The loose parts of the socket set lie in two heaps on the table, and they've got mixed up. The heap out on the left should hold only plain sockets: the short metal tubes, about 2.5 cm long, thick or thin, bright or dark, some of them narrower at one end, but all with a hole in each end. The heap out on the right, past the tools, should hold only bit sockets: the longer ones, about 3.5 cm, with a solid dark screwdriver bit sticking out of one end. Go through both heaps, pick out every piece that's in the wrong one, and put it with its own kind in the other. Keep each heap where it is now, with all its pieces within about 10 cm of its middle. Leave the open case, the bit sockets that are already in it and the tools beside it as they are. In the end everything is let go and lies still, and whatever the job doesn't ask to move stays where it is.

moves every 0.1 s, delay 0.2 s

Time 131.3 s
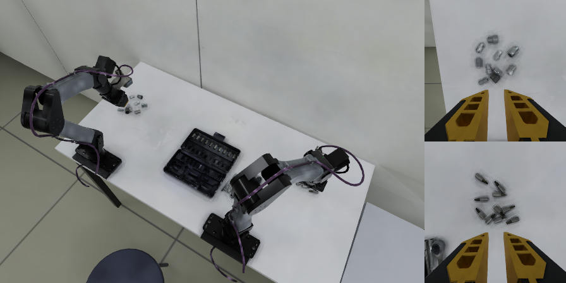C558 R588740356517594529585500448019 L404739448518594529586499449019

done
